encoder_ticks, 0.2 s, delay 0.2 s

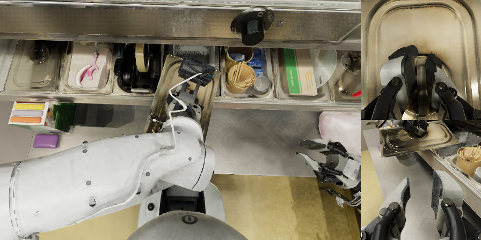R joints 70 40 -30 -130 28 -42 60, 289 -257 350, 47 88 -3, 88 -47 0, 27. L joints 114 73 -151 -117 -68 57 -12, 438 11 305, 77 -7 -63, -25 -94 -21, 9. Camera 239 24 762, 26 1 -97, 3 -100 0
2846,2505,1704,574,2370,1571,2730,27,3342,2880,327,719,1272,2699,1907,9

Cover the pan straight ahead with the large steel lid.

2846,2505,1704,574,2370,1571,2730,28,3362,3010,390,907,1185,2682,1911,0
